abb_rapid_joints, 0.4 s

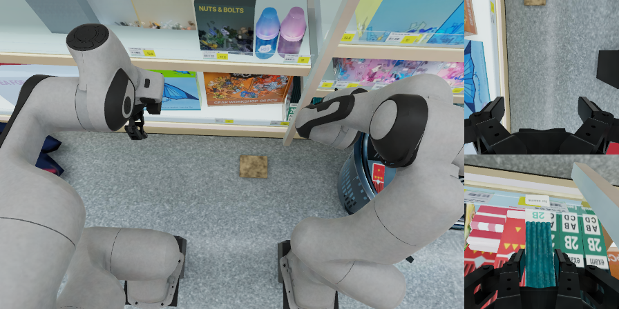R joints -32 27 23 -143 2 192 112, 552 -308 116, 43 7 -90, -13 99 2, 34. L joints 0 -41 1 -152 -1 113 45, 341 247 390, 3 -2 -100, -100 0 -3, 85. Camera -14 5 1114, 34 1 -94, 4 -100 1
T_ROB_R: MoveAbsJ [-32.1,26.7,23.3,-143.0,2.3,192.2,112.4], vmax, fine, tool0;
T_ROB_R: g_MoveTo 33.8;
T_ROB_L: MoveAbsJ [-0.4,-40.6,1.0,-152.3,-0.7,113.5,45.3], vmax, fine, tool0;
T_ROB_L: g_MoveTo 84.9;

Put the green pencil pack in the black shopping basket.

T_ROB_R: MoveAbsJ [-1.6,25.3,-1.6,-144.3,15.3,199.0,104.0], vmax, fine, tool0;
T_ROB_R: g_MoveTo 0.0;
